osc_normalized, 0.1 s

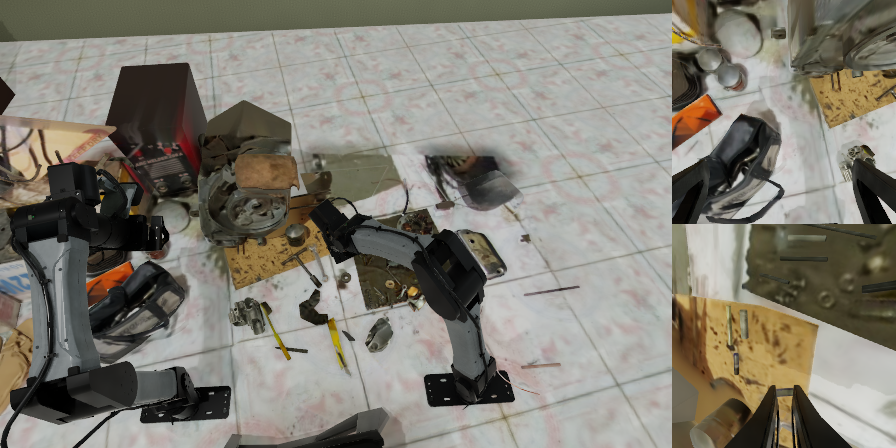R 387 -39 53, 49 9 -87, -79 -38 -48, 12. L 276 369 299, 46 -1 -89, -3 -100 0, 98. Camera -151 -30 929, 57 -1 -82, -5 -100 -2

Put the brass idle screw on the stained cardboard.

[0.023, 0.046, -0.014, 0.034, -0.046, -0.009, 1.00, 0.000, 0.000, 0.000, 0.000, 0.000, 0.000, -1.00]
